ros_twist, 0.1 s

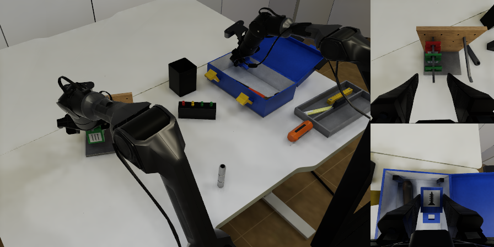R 582 -267 89, 49 -14 -86, 8 -97 21, 45. L 508 340 123, 47 -20 -86, -38 -92 1, 62. Camera -230 524 803, 61 -41 -68, -56 -83 0

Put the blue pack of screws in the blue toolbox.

right_twist: {linear: {x: -0.005, y: 0.001, z: -0.110}, angular: {x: -0.03, y: 0.09, z: -0.01}}
right_gripper: {position: 0.000}
left_twist: {linear: {x: 0.000, y: 0.000, z: 0.000}, angular: {x: 0.00, y: 0.00, z: 0.00}}
left_gripper: {position: 0.063}
